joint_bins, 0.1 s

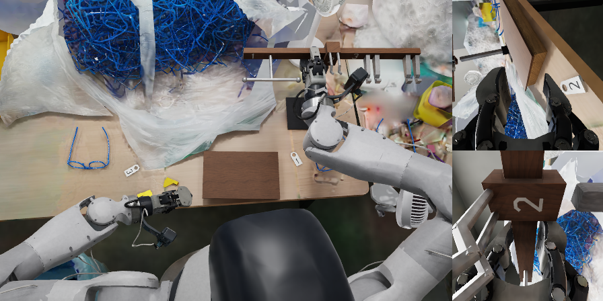R joints -151 52 142 -108 108 -20 -57, 619 -160 314, 100 2 -3, -3 -1 -100, 31. L joints 96 -3 -50 -122 129 17 26, 277 170 69, 27 -88 -38, -15 36 -92, 43. Camera 45 54 1144, 34 0 -94, 2 -100 0

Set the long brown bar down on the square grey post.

128 128 128 128 128 128 128 0 128 126 128 128 130 127 128 91
